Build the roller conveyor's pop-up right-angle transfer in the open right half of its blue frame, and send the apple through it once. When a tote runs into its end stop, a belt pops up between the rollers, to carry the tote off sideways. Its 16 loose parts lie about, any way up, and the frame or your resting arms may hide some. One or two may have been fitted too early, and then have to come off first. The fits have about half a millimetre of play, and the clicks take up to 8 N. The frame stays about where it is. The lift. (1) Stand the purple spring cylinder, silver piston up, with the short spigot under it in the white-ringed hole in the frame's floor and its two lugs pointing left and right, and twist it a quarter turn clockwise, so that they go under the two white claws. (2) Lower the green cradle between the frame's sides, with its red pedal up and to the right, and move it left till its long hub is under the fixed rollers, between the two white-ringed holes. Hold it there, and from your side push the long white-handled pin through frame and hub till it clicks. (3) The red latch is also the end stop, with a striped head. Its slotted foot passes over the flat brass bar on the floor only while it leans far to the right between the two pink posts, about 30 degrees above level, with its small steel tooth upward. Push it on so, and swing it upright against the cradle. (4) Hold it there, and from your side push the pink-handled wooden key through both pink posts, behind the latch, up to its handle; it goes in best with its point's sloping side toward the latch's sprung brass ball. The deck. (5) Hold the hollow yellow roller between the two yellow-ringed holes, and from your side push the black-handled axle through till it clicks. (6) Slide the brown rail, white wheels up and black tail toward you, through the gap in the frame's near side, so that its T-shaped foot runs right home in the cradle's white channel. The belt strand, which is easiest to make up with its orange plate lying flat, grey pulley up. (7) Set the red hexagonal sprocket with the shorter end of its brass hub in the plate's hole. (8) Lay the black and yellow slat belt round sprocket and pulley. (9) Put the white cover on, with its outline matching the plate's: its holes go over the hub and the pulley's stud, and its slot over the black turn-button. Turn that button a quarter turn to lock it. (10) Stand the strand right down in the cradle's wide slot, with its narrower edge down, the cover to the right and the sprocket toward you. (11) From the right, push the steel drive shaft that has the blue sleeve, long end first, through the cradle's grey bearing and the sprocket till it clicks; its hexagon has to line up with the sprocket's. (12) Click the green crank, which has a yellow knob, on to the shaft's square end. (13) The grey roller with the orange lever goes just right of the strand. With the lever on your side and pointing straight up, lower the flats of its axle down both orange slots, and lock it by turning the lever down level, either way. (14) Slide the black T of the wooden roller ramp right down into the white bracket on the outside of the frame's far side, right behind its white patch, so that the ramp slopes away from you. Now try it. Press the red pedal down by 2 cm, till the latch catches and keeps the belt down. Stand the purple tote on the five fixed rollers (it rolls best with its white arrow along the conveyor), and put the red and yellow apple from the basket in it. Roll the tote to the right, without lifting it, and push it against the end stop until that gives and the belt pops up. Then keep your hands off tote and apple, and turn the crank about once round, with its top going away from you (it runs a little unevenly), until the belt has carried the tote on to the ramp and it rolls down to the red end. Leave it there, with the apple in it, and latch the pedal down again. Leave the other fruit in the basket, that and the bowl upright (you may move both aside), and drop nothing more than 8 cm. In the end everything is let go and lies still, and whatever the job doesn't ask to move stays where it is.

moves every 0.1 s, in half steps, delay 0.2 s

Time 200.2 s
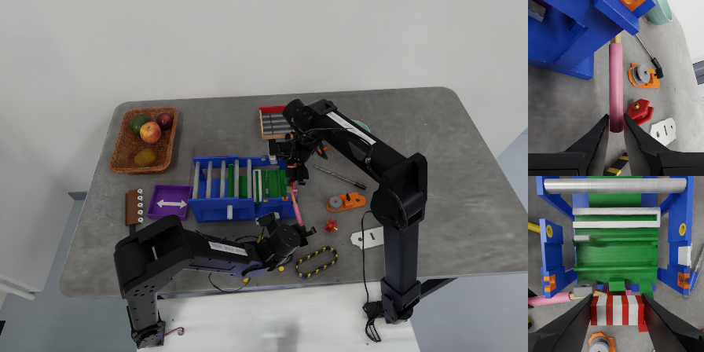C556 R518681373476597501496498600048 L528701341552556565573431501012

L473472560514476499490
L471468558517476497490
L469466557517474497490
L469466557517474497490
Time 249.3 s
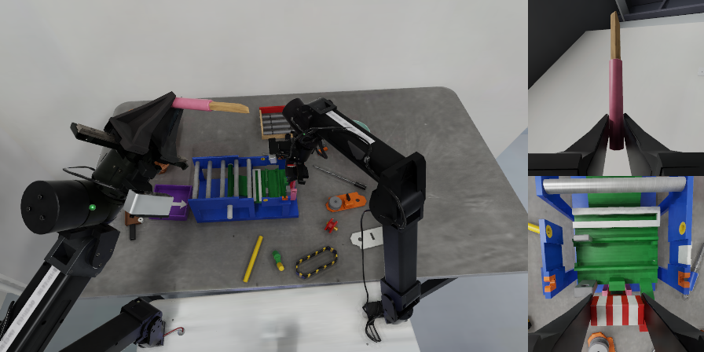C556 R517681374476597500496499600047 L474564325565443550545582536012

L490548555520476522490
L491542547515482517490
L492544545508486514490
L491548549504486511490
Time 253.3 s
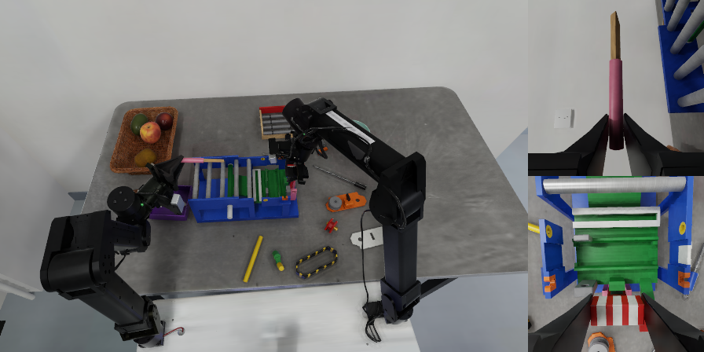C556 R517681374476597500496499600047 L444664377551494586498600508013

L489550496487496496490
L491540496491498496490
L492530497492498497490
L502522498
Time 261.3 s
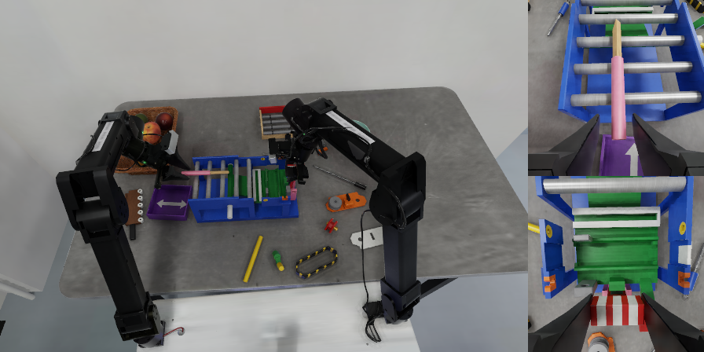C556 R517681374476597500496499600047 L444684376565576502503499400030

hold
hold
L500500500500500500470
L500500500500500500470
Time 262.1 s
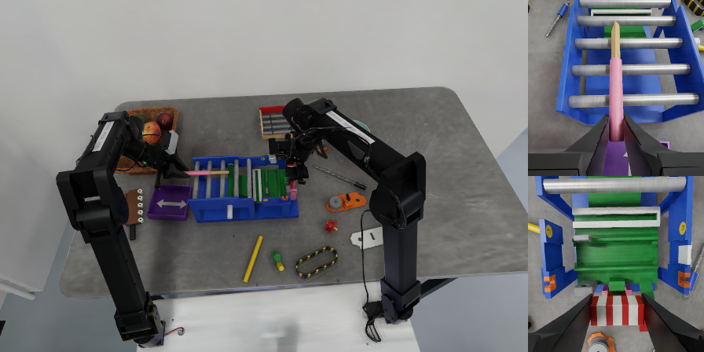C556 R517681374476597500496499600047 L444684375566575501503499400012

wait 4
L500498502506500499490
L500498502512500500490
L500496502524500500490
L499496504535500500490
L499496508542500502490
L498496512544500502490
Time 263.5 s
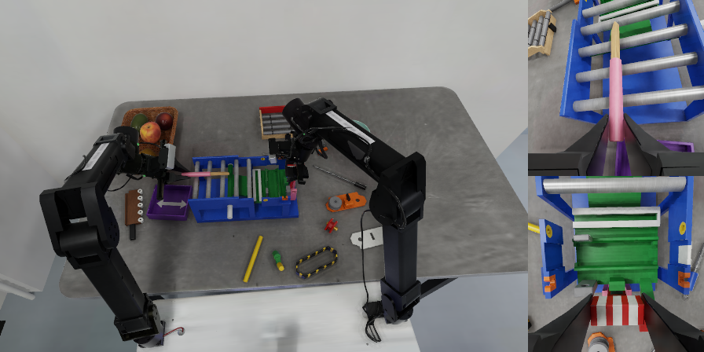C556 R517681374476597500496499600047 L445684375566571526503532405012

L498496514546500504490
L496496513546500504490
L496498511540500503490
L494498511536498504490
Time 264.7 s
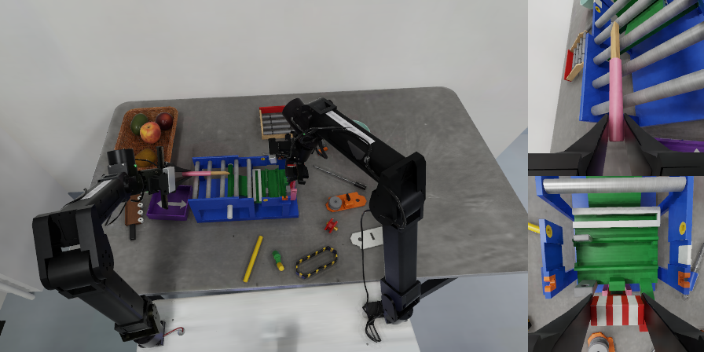C556 R517681374476597500496499600047 L445684377565553554502570428012

hold
hold
L500500500500500500519
L500500500500500500519
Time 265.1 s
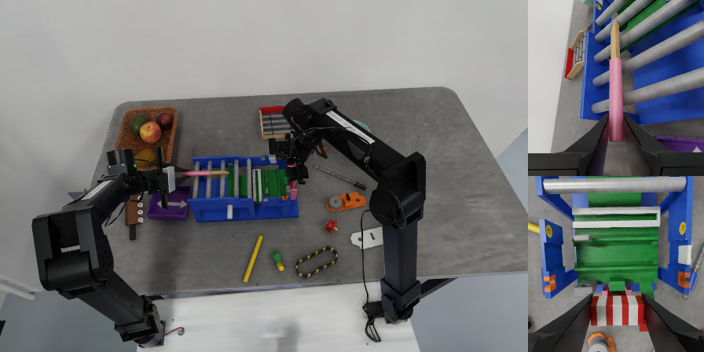C556 R517681374476597500496499600047 L445684377565554554502570428012

L500500500500500500515
hold
hold
hold
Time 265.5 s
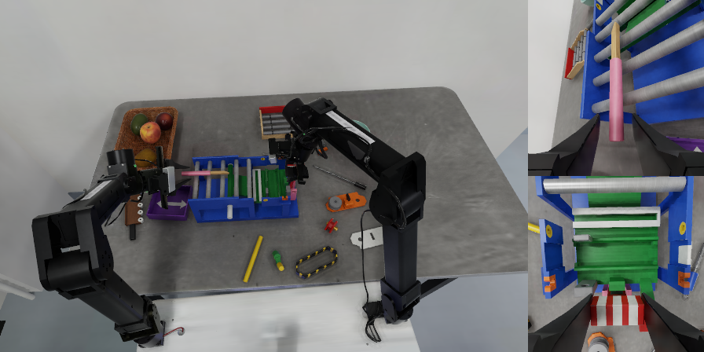C556 R517681374476597500496499600047 L445684377565554554502570428030

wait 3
L502500498486500499500
L503500494472498499500
L505502493462500499500
L504504491458500498500
L504506491456500498500
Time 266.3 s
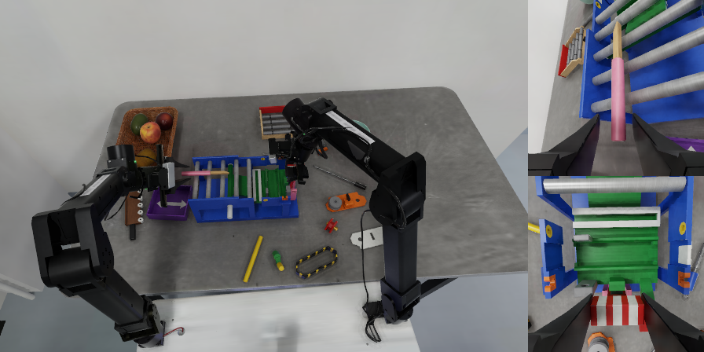C556 R517681374476597500496499600047 L444683377564559549503562422030

L504504491458502498500
L504504491456502496500
L504504489456502498500
L504504487456502498500
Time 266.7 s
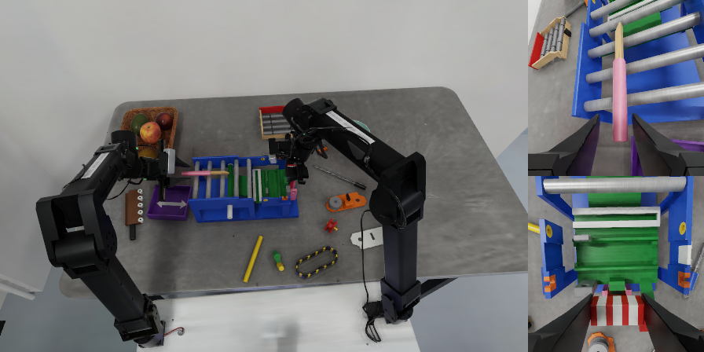C556 R517681374476597500496499600047 L444684377565569533504540408030

L504502487458502498500
L504502487456500498500
L504500487456500498500
L504500487470502497500
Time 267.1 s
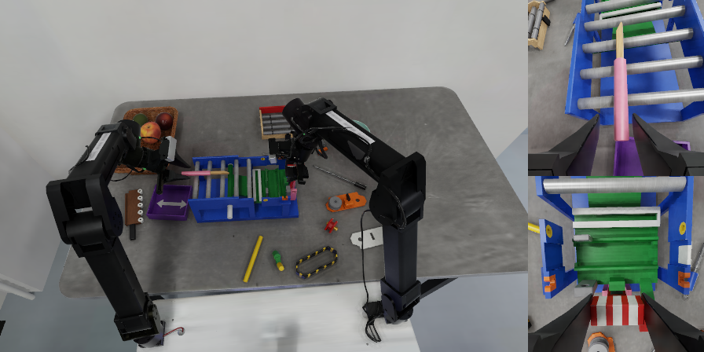C556 R517681374476597500496499600047 L444684377566574514504516401030

L504500487484502497500
L504498491
L503498496
L503498496
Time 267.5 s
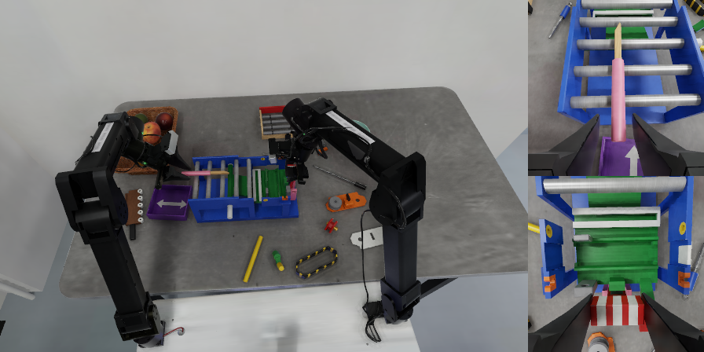C556 R517681374476597500496499600047 L445684376566575503504500400030

L503498496
hold
hold
hold
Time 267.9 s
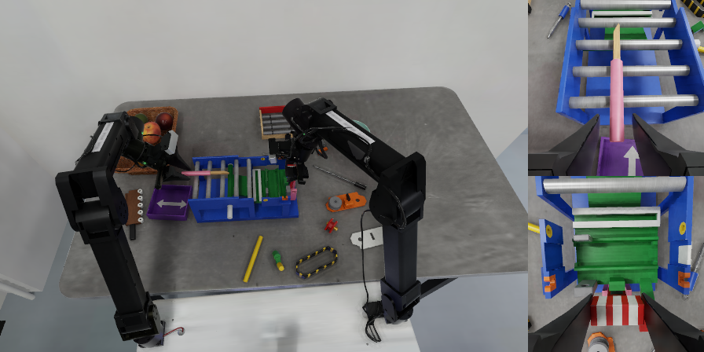C556 R517681374476597500496499600047 L445684375566575502504499400030

hold
L502500500500500500470
L500500500500500500470
L500500500502500500484
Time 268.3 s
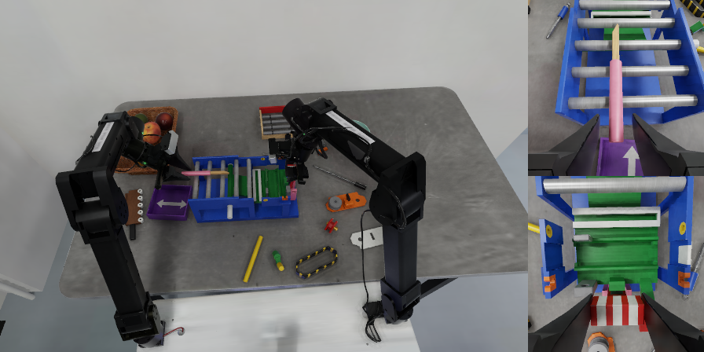C556 R517681374476597500496499600047 L445684375566575502504499400024

L500500500500500500489
L500500500500500500489
L500500500500500500489
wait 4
L500476500
L500450498
L515430497509506506490
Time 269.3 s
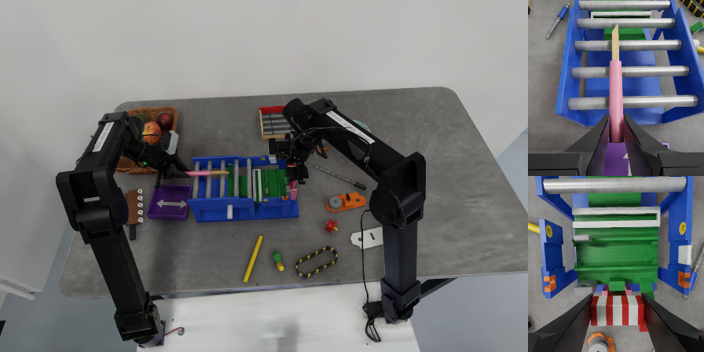C556 R517681374476597500496499600047 L445683375566575502503499400012

L530424493518512511490
L542416491528518515490
L546414490529520517490
L548414484531520518490
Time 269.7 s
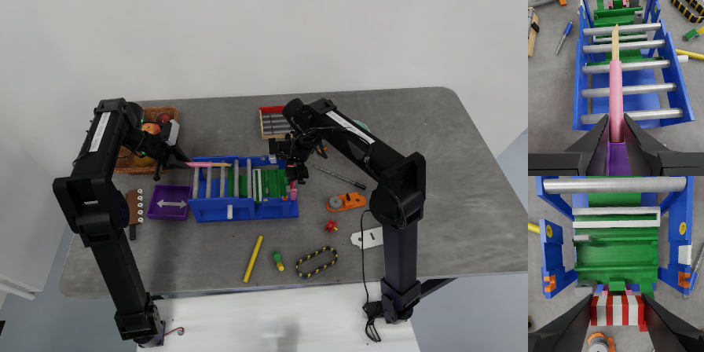C556 R517681374476597500496499600047 L449671375563577505498508400012

L549412478533520518490
L550408470533518518490
L553406465533514518490
L554414457528508515490
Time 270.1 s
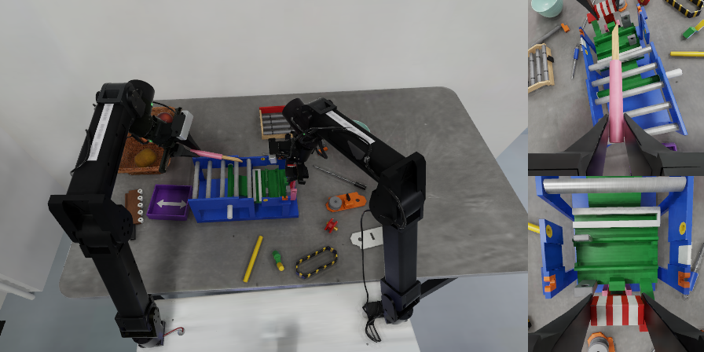C556 R517681374476597500496499600047 L458654372556581514483528406012

L553422455524502512490
L551432452519494509490
L552436450515490507490
L557434443512480502490
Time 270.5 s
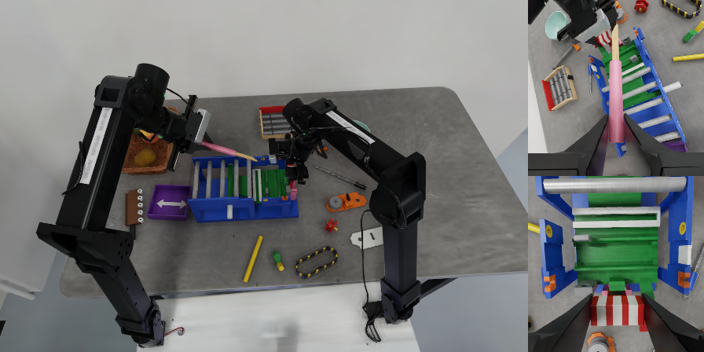C556 R517681374476597500496499600047 L470637363551583525472543414013

L559436433508472499490
L550444438503466492490
L538454448502464490490
L532462455500464488490
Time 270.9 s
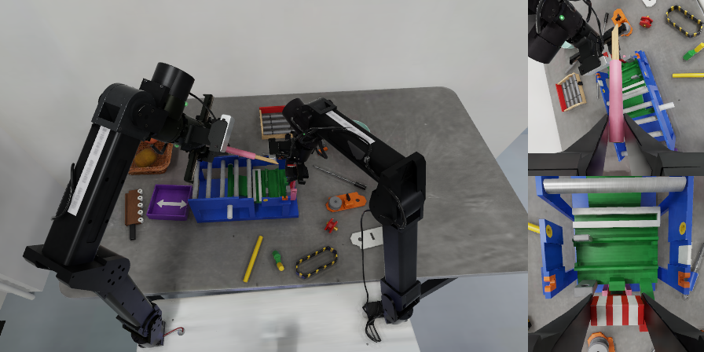C556 R517681374476597500496499600047 L481626351546582535479548415013

L533462453499464484490
L531458451498462479490
L521466465499468482490
L518468467498468477490
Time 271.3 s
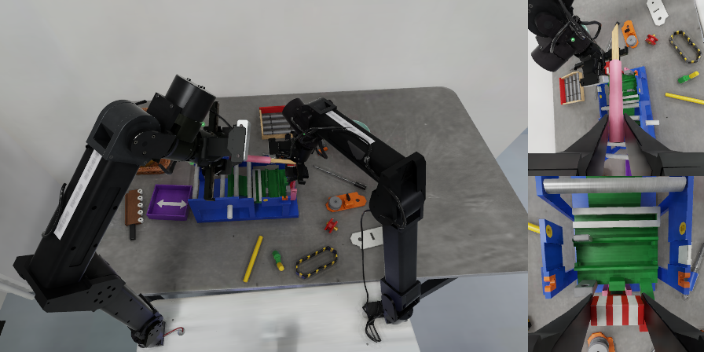C556 R517681374476597500496499600047 L489619340545579542497548412013

L522464459499464473490
L525460454496462467490
L522460457494460464490
L517460462495460462490
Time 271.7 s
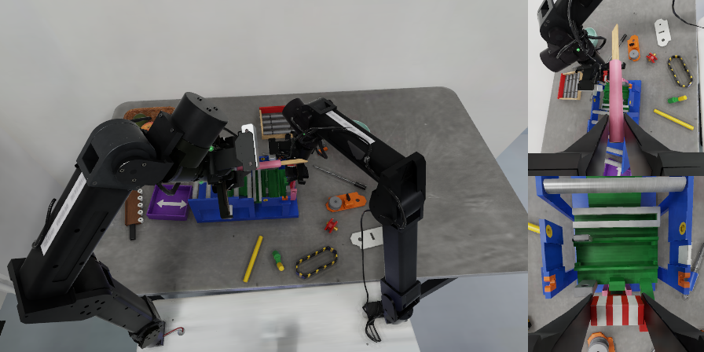C556 R517681374476597500496499600047 L494614330546575548518545412013

L512460466495464462490
L507468483497474473490
L508474487496476475490
L509476485496476475490
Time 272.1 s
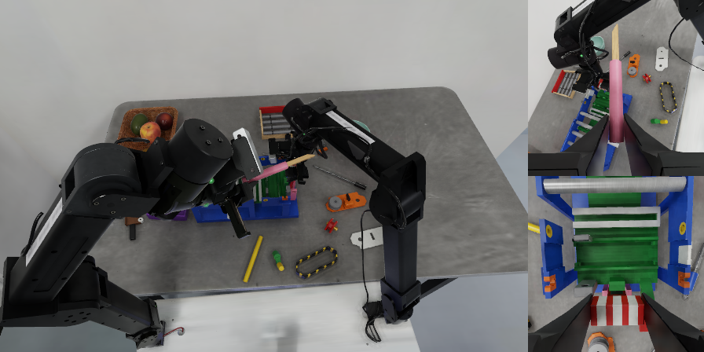C556 R517681374476597500496499600047 L497608321550568553541535416013

L507476483495478473490
L503480494498482479490
L505482497499484482490
L507482497499486484490
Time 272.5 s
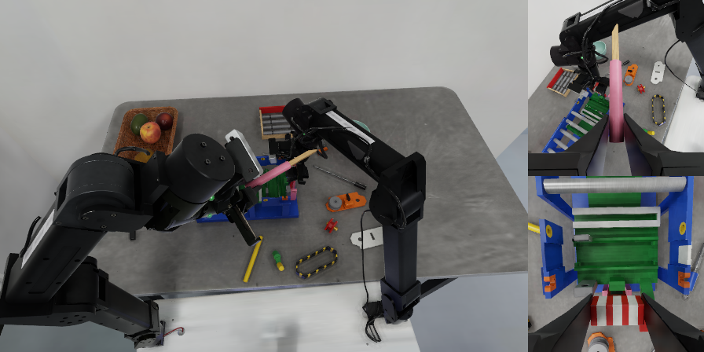C556 R517681374476597500496499600047 L499606317552565555552527419013

L505482495499486482490
L505480495499486482490
L505480495499486482490
L504480499499486482490
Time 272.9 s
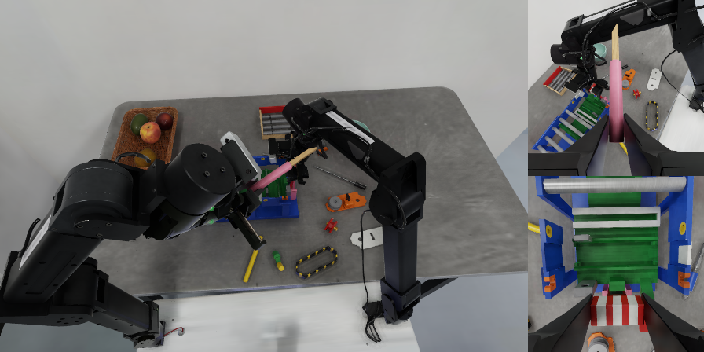C556 R517681374476597500496499600047 L500605314553563557559520422013

L502482502501490486490
L501484506502492490490
L501486508503494492490
L499488508503494492490
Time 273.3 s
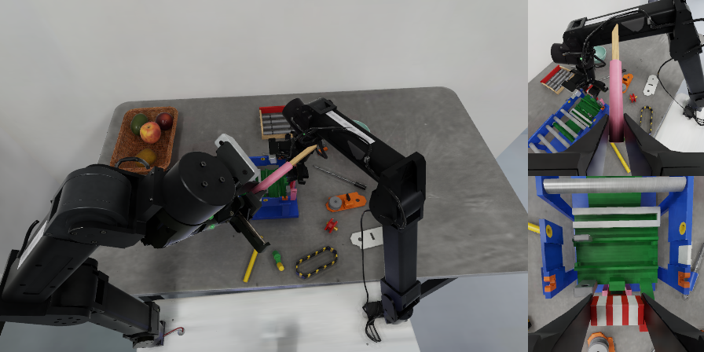C556 R517681374476597500496499600047 L500604313554561557563515424013

L499488508503494494490
L501488508503494494490
L501492506503496494490
L500494502
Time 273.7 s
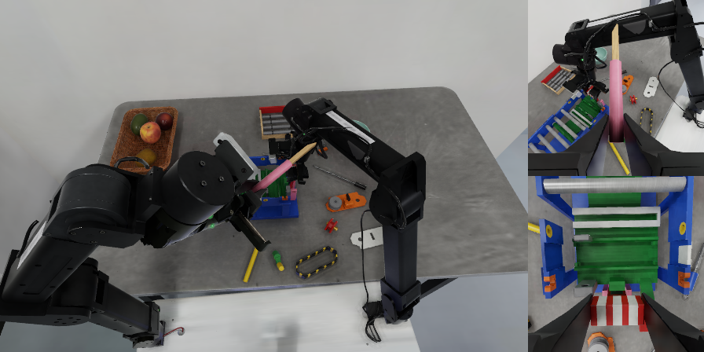C556 R517681374476597500496499600047 L500603313554560558564515425013

L500496502
hold
hold
L508494487494492489490
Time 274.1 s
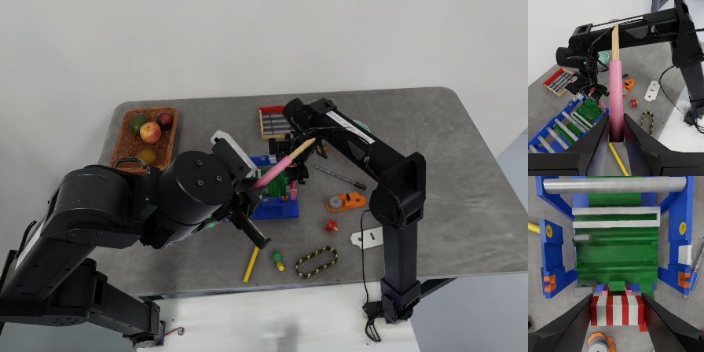C556 R517681374476597500496499600047 L500602314555558560566514426013

L515490474488484476490
L522490467484478467490
L523490472482474464490
L529496473482474464490
L533502473482474466490
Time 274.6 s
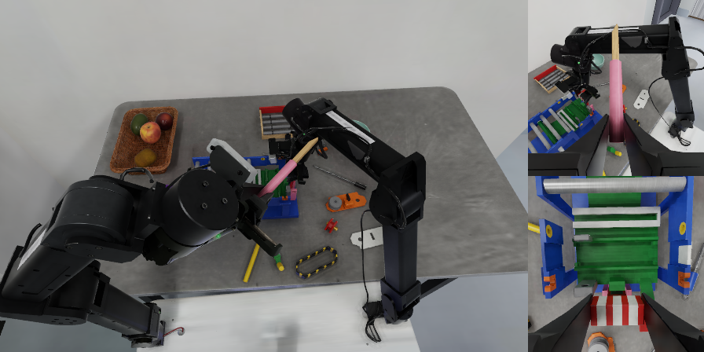C556 R517681374476597500496499600047 L504600309558554561573499432013

L547516476481472468490
L558528480481472470490
L541524487487480481490
L537528497492484488490
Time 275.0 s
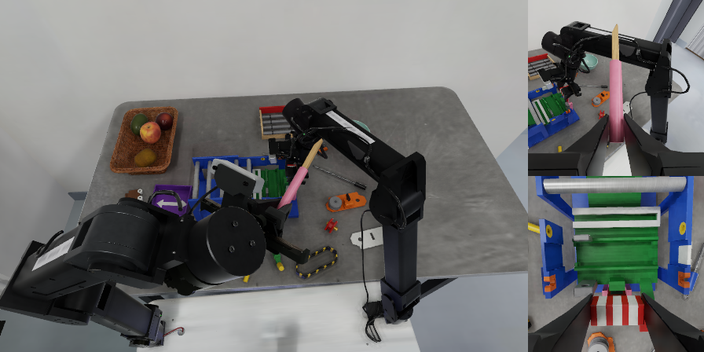C556 R517681374476597500496499600047 L512602304558550564580476445013

L540538503493484493490
L550550505493482495490
L536540502494488497490
L529542509496488499490
